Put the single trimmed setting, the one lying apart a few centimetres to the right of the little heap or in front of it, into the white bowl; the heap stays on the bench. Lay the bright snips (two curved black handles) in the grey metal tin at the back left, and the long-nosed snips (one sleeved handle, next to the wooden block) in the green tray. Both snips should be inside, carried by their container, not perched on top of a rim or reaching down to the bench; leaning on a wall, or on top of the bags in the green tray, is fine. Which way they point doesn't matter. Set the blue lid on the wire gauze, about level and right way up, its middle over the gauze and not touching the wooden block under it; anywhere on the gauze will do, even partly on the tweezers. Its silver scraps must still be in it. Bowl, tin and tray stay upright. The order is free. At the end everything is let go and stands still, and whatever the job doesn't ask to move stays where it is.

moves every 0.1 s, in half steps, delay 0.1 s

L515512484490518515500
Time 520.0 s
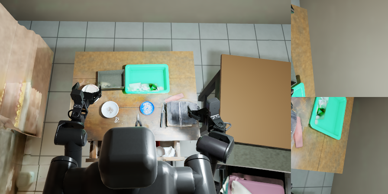C572 R563763328475559577596503529108e557755212 L428762354514527595599500485107e416758217

L529526466479534529500
L533528459475542536500
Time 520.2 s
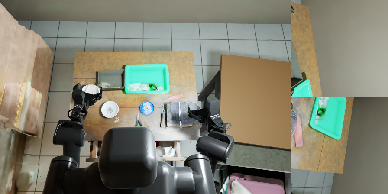C572 R563763328475559577596503529108e557755212 L430764352520534592597505477107e411757218

L538526458475544536500e387464537
L537524460476544537500e391456552
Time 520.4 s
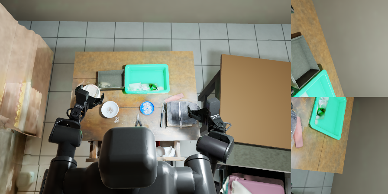C572 R563763328475559577596503529108e557755212 L433768347528546584591514461107e401754220

L538526458476544537500
L538526458476544537500
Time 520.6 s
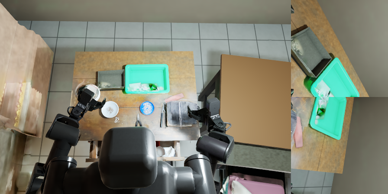C572 R563763328475559577596503529108e557755212 L437771342534558574581521446107e390749226

L538526458476544537500
L537526460476546537473
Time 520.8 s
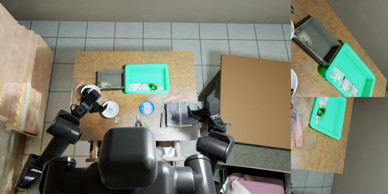C572 R563763328475559577596503529108e557755212 L440775338536569563569526432107e382744234

L537526460476546537473
L534526462476544537480
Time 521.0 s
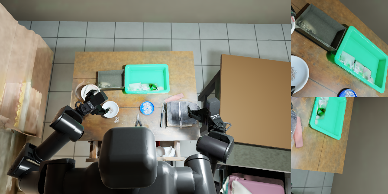C572 R563763328475559577596503529108e557755212 L444778333536579550553526419093e376739245

L534526462476544537495
L532526461475546539500
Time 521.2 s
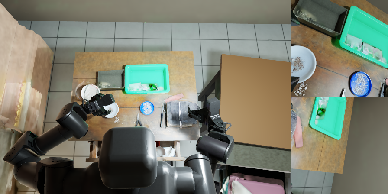C572 R563763328475559577596503529108e557755212 L448781328532588536536524410081e374733257

L532528461475546539500
L530528464478544538500
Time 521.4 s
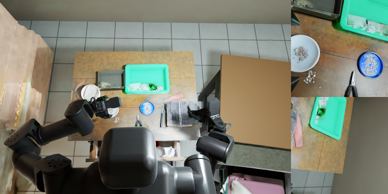C572 R563763328475559577596503529108e557755212 L451784323525594522518518403081e376727269

L531528463478544538500
L524524470480538535500
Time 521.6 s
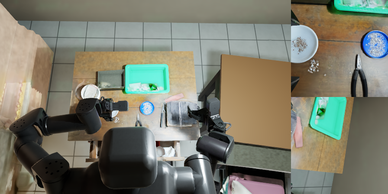C572 R563763328475559577596503529108e557755212 L455787319515598511501511401081e381721281

L517520477485532528500
L506510490492516516500
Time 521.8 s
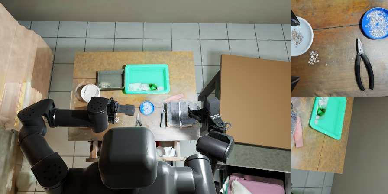C572 R563763328475559577596503529108e557755212 L457790316505600502487503401081e387716289

L501502498497506505500
hold
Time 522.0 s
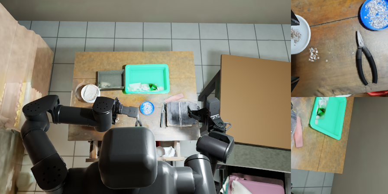C572 R563763328475559577596503529108e557755212 L458790315500600500482500402081e390714293

hold
L497502498
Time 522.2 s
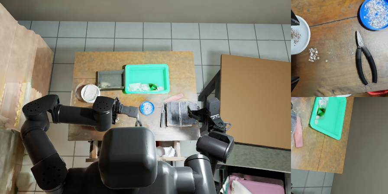C572 R563763328475559577596503529108e557755212 L458790315500600500482500402081e390714293

L497502498
hold
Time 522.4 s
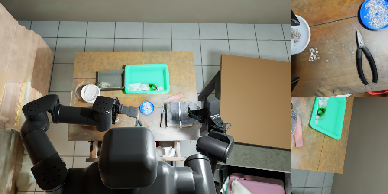C572 R563763328475559577596503529108e557755212 L458790315500600500482500402081e390714293

hold
hold
L509518489500502500460
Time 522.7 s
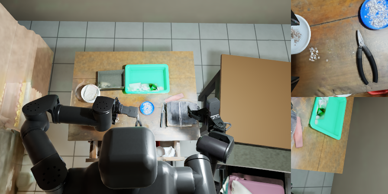C572 R563763328475559577596503529108e557755212 L458790315500600500482500402081e390714293

L518534479500506500460
L529552466500508500460
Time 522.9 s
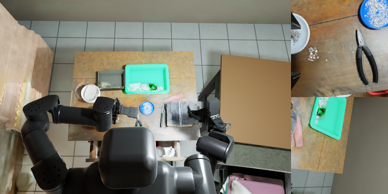C572 R563763328475559577596503529108e557755212 L459792314500600500481500402060e391715293

L531558465500510500470
L526556467500508500481
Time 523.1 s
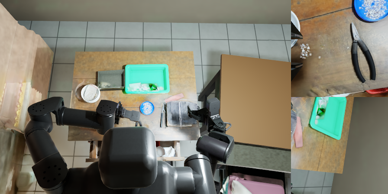C572 R563763328475559577596503529108e557755212 L462798311500600500478500402034e393719292

L519552477500504500491
L512540484
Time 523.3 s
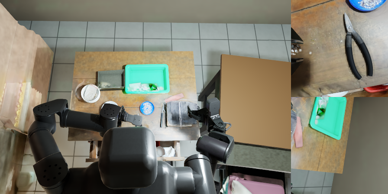C572 R563763328475559577596503529108e557755212 L464803308500600500476500403022e395722292

L507530493
L506516499
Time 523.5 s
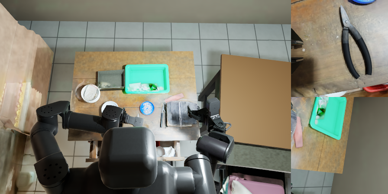C572 R563763328475559577596503529108e557755212 L465807307500600500475500403021e396724291

L504506500
L504500500
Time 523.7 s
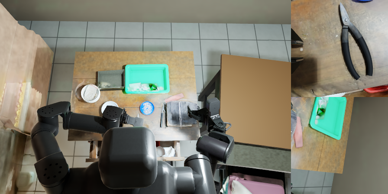C572 R563763328475559577596503529108e557755212 L465808307500600499476499403021e397725290

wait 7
L500508500500500500495
L499516502500500500495
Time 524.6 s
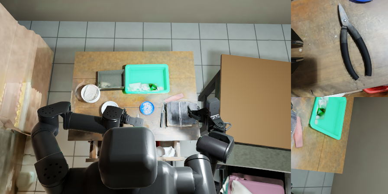C572 R563763328475559577596503529108e557755212 L465808307500600500475500403020e397725290

L499518502
L497518501
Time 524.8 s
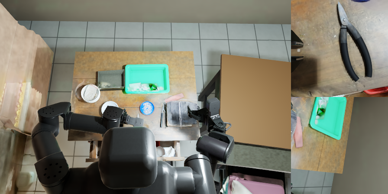C572 R563763328475559577596503529108e557755212 L465810307500600500475500403016e397726290

L498514499
L498510499
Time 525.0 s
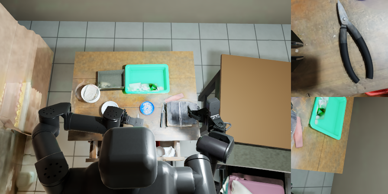C572 R563763328475559577596503529108e557755212 L465812307500600500475500403016e397727290

L500504500500500500484
L500504500500500500484
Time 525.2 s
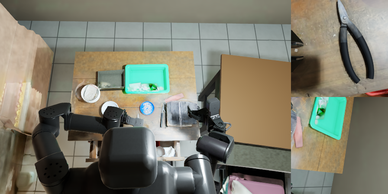C572 R563763328475559577596503529108e557755212 L465812307500600500475500403012e397727289

L497504501500500500492
L497504501
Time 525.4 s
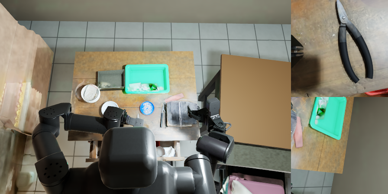C572 R563763328475559577596503529108e557755212 L465812307500600500475500403004e397727289

L497504501
L497504501
L497492501
L497480501
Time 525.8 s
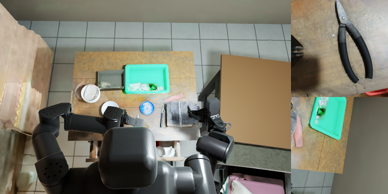C572 R563763328475559577596503529108e557755212 L466812307501600500475500403004e397727290

L497462501
L496452502
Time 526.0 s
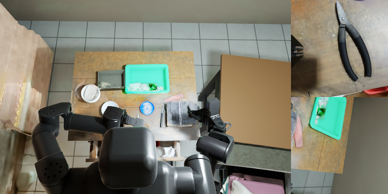C572 R563763328475559577596503529108e557755212 L466810306500600500475500403004e397726290

L497468505
L498488503
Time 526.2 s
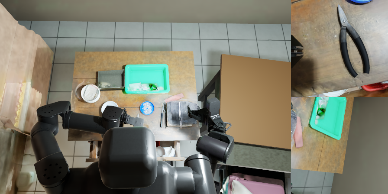C572 R563763328475559577596503529108e557755212 L466805307500600500475500403004e397724291

L496500500
hold
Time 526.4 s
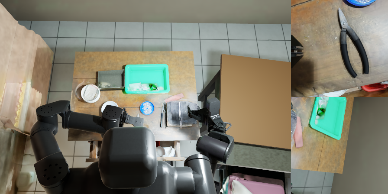C572 R563763328475559577596503529108e557755212 L465805307500600500475500403004e396723291

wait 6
L482490521
L464480541
L442480570
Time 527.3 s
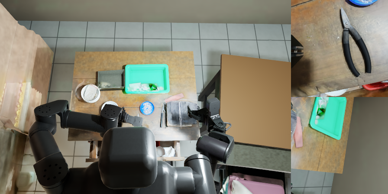C572 R563763328475559577596503529108e557755212 L463804309501600499474499403004e394722291

L431484582
L431502579
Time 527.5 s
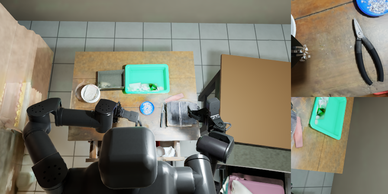C572 R563763328475559577596503529108e557755212 L457802315501600499474499403004e389717291

L441516567
L465528537
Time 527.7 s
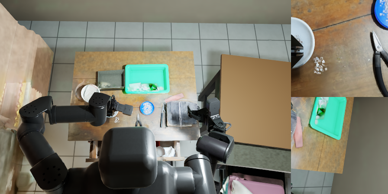C572 R563763328475559577596503529108e557755212 L451802323501600500475500403004e386714290

L481532519
L496522502
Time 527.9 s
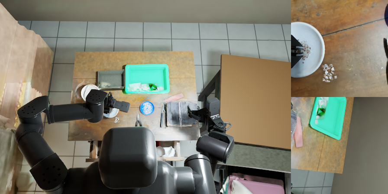C572 R563763328475559577596503529108e557755212 L447805327500600500475500403004e385714289

L501510498
L504502500
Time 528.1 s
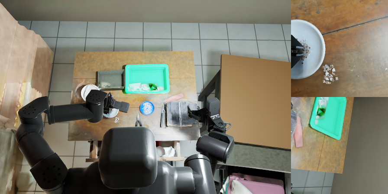C572 R563763328475559577596503529108e557755212 L447807326500600499476499403004e385715289

L504500500
L503500502
L503500502
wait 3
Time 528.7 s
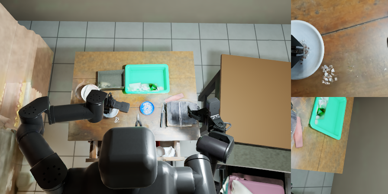C572 R563763328475559577596503529108e557755212 L447807327500600500475500403004e385715289

L500500500500500500514
L500500500500500500513
L500500500500500500510
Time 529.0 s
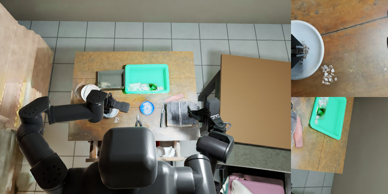C572 R563763328475559577596503529108e557755212 L447807327500600500475500403010e385715289

hold
hold
